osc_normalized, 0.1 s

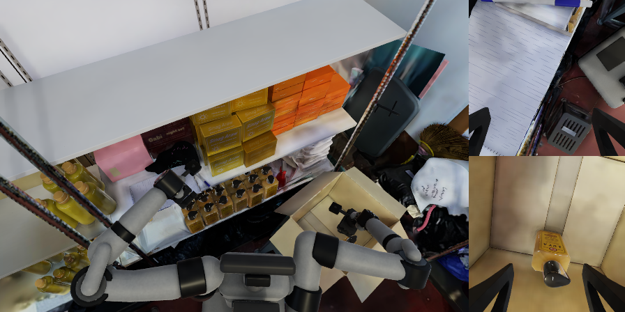R 292 -432 219, 10 9 -99, 80 -60 3, 64. L 277 263 552, 28 1 -96, -61 -77 -18, 89. Camera -130 47 1441, 54 3 -84, 5 -100 0

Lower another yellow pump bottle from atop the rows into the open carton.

[0.046, 0.145, 0.036, -0.027, 0.003, 0.100, -0.44, 0.000, 0.000, 0.000, 0.000, 0.000, 0.000, -0.99]
